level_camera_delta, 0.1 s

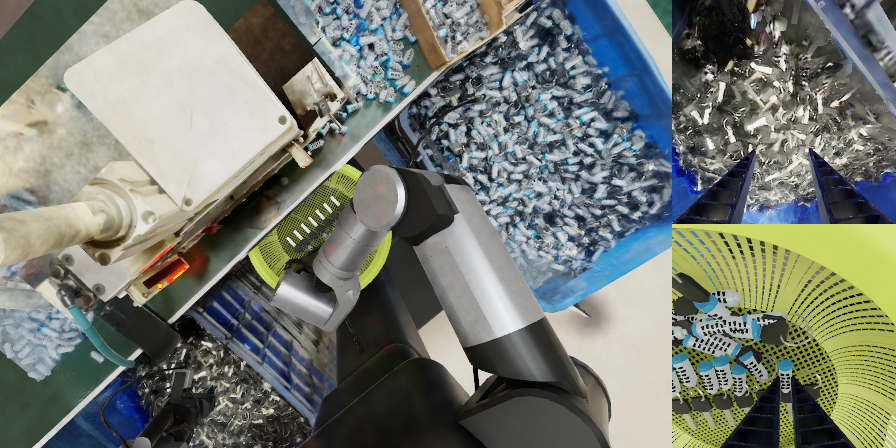R -58 856 -219, 0 100 0, -82 0 -58, 12. L -370 890 -611, -1 100 -7, 100 0 -4, 54. Camera 756, 0 99 -17, 100 0 0

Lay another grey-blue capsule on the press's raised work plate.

R499498500500500500488 L500500500500500500502
